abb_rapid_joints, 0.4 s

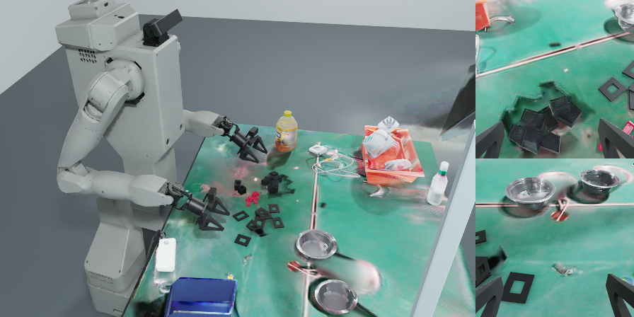R joints 31 -9 -3 126 -5 -29 6, 436 -251 154, 90 9 -42, 11 -99 3, 89. L joints -30 10 0 -126 3 33 6, 444 205 152, 87 -16 -46, -21 -98 -6, 80. Camera 905 -1469 1324, -27 78 -56, 95 32 0
T_ROB_R: MoveAbsJ [31.3,-8.6,-3.4,125.7,-4.9,-28.9,5.8], vmax, fine, tool0;
T_ROB_R: g_MoveTo 89.4;
T_ROB_L: MoveAbsJ [-29.9,9.9,-0.3,-126.3,2.5,33.5,5.8], vmax, fine, tool0;
T_ROB_L: g_MoveTo 80.4;

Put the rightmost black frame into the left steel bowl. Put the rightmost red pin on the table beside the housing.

T_ROB_R: MoveAbsJ [25.8,-23.2,0.1,122.4,-2.9,-35.1,17.8], vmax, fine, tool0;
T_ROB_R: g_MoveTo 89.2;
T_ROB_L: MoveAbsJ [-21.9,23.6,-9.5,-124.0,-1.8,45.8,16.4], vmax, fine, tool0;
T_ROB_L: g_MoveTo 60.2;
